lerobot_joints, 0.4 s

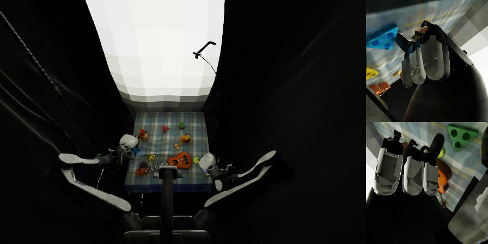R joints -68 -35 18 -140 -55 52, 277 -237 54, 1 -1 -100, -90 -43 0, 55, tips 40 115 72, 44 38 85, 26 79 3, 39 82 -12, 57 74 -22. L joints 57 -48 54 -32 -38 79, 412 229 14, -7 -35 -93, 97 -25 2, 43, tips 22 -107 82, 23 -42 88, 19 -76 14, 35 -76 4, 52 -75 -7. Camera -110 -32 1122, 55 -4 -83, -4 -100 2
{"right_j1.pos": -68.4, "right_j2.pos": -35.1, "right_j3.pos": 18.0, "right_j4.pos": -140.3, "right_j5.pos": -55.3, "right_j6.pos": 52.1, "right_grip.pos": 59, "right_thumb_x.pos": 40.0, "right_thumb_y.pos": 114.6, "right_thumb_z.pos": 72.0, "right_index_x.pos": 44.2, "right_index_y.pos": 38.0, "right_index_z.pos": 85.2, "right_middle_x.pos": 25.9, "right_middle_y.pos": 79.4, "right_middle_z.pos": 3.5, "right_ring_x.pos": 39.2, "right_ring_y.pos": 81.9, "right_ring_z.pos": -12.1, "right_little_x.pos": 56.7, "right_little_y.pos": 73.7, "right_little_z.pos": -21.6, "left_j1.pos": 56.5, "left_j2.pos": -48.4, "left_j3.pos": 53.7, "left_j4.pos": -31.9, "left_j5.pos": -37.9, "left_j6.pos": 78.6, "left_grip.pos": 46, "left_thumb_x.pos": 22.2, "left_thumb_y.pos": -106.5, "left_thumb_z.pos": 81.6, "left_index_x.pos": 23.2, "left_index_y.pos": -41.5, "left_index_z.pos": 87.6, "left_middle_x.pos": 18.7, "left_middle_y.pos": -76.0, "left_middle_z.pos": 14.3, "left_ring_x.pos": 35.2, "left_ring_y.pos": -75.5, "left_ring_z.pos": 3.7, "left_little_x.pos": 51.8, "left_little_y.pos": -74.9, "left_little_z.pos": -6.9}

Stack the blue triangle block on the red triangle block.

{"right_j1.pos": -69.3, "right_j2.pos": -36.7, "right_j3.pos": 18.9, "right_j4.pos": -140.8, "right_j5.pos": -56.1, "right_j6.pos": 52.2, "right_grip.pos": 65, "right_thumb_x.pos": 40.0, "right_thumb_y.pos": 114.0, "right_thumb_z.pos": 71.9, "right_index_x.pos": 44.2, "right_index_y.pos": 38.6, "right_index_z.pos": 85.1, "right_middle_x.pos": 25.9, "right_middle_y.pos": 79.4, "right_middle_z.pos": 3.5, "right_ring_x.pos": 39.2, "right_ring_y.pos": 81.9, "right_ring_z.pos": -12.1, "right_little_x.pos": 56.7, "right_little_y.pos": 73.7, "right_little_z.pos": -21.6, "left_j1.pos": 56.5, "left_j2.pos": -48.5, "left_j3.pos": 53.8, "left_j4.pos": -31.7, "left_j5.pos": -37.2, "left_j6.pos": 78.4, "left_grip.pos": 26, "left_thumb_x.pos": 22.1, "left_thumb_y.pos": -107.0, "left_thumb_z.pos": 81.7, "left_index_x.pos": 23.2, "left_index_y.pos": -41.4, "left_index_z.pos": 87.7, "left_middle_x.pos": 18.7, "left_middle_y.pos": -76.0, "left_middle_z.pos": 14.3, "left_ring_x.pos": 35.2, "left_ring_y.pos": -75.5, "left_ring_z.pos": 3.7, "left_little_x.pos": 51.8, "left_little_y.pos": -74.9, "left_little_z.pos": -6.9}
